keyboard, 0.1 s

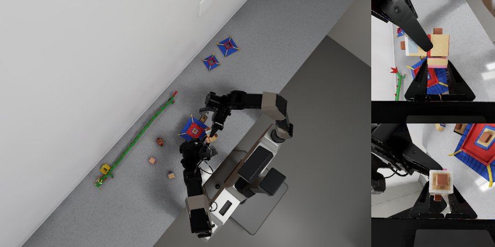R 126 1079 133, -37 57 -73, 10 81 58, 31. L 103 1096 103, 50 54 67, 48 47 -74, 31. Camera 1303, 0 99 17, 100 0 0

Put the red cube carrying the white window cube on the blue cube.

R> x31 L> x31
